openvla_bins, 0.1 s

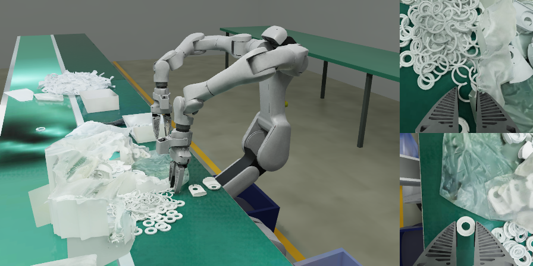R -185 17 2109, -1 98 19, -97 4 -26, 40. L -102 217 1711, -14 96 25, -46 -29 84, 41. Camera 810, 0 -94 -34

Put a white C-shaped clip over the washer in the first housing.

138 130 122 129 126 127 61 129 118 123 128 129 128 61
